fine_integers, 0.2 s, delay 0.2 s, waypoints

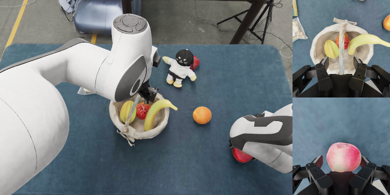R 259 -390 45, -13 8 -99, -47 -89 -1, 85. L 405 18 221, -5 0 -100, -38 -92 2, 58. Camera 120 -20 859, 41 1 -91, 2 -100 -1
25913,-39018,4508,-29966,7379,2245,8481,40480,1786,22068,30696,-6098,-685,5796

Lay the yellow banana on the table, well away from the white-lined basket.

26596,-39299,8488,-30118,7352,2150,8500,41392,885,25510,29968,-9151,1229,5799
